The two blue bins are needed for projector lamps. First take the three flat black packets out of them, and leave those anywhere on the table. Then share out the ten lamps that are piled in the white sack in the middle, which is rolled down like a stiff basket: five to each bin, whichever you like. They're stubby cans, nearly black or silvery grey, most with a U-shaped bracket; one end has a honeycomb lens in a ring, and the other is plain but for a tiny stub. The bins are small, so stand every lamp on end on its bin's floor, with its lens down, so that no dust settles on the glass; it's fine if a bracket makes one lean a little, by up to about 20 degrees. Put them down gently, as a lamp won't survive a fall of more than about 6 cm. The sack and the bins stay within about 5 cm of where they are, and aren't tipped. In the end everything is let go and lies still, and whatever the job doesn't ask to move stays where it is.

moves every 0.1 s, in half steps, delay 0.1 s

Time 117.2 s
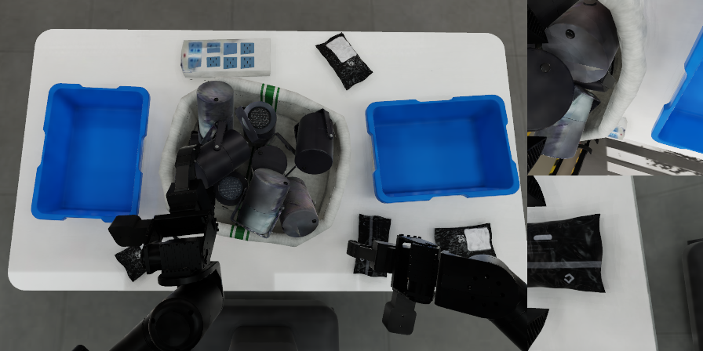C580 R566713247495599516401493512095e622617187 L473681287504569573479429568076e430647177

R492408506500498502500 L500500500500500500460
R475388519500498506500 L500480500500500500460
R463378528498498506500 L500462500500500500460e489496517
R432398549493496512500 L494424506508502502490e479492523
R407426564491496516500 L485398511516504507490
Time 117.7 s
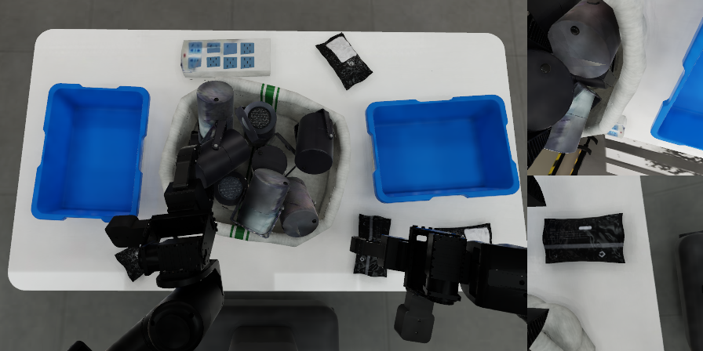C580 R559690249491599511401489511094e623613191 L473677287503569573480429568076e428646178

R392442571489498517500 L459392522525512521490
R391446569487498517500 L437396529530518534490
R391448569487498517500 L410440538514522543490
R391450569487496517500 L396478543498524550490
R395454567487496517500 L386492548493524556490e401428521
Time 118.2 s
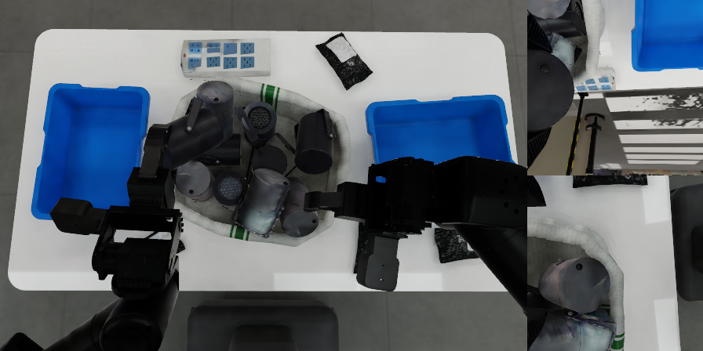C580 R528673267473596498404473510094e603621214 L455658294498559581516420558076e407636184

R395458567487498517500e422470590 L386494548493524556490e413424518
R419490552489498513500e437470569 L384496546491524554490
R446522539492498506500 L384494548491524554490
R475526517 L384492548493524556490
R494508506 L384494548493524556490
